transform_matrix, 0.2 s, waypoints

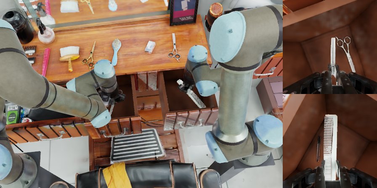R 343 -291 123, 1 0 -100, -50 87 0, 28. L 315 79 127, 0 0 -100, 34 94 0, 11. Camera -260 -21 1334, 45 -3 -89, -11 -99 -2
right matrix: -0.865 -0.501 0.005 0.343 -0.501 0.865 0.003 -0.291 -0.006 0.000 -1.000 0.123; gripper: 0.028
left matrix: -0.941 0.339 0.004 0.315 0.339 0.941 -0.005 0.079 -0.005 -0.003 -1.000 0.127; gripper: 0.011

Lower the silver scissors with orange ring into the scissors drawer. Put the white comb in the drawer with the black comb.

right matrix: -0.866 -0.500 -0.002 0.339 -0.500 0.866 0.002 -0.292 0.001 0.003 -1.000 0.033; gripper: 0.000
left matrix: -0.940 0.340 0.002 0.314 0.340 0.940 -0.001 0.080 -0.002 -0.001 -1.000 0.034; gripper: 0.001
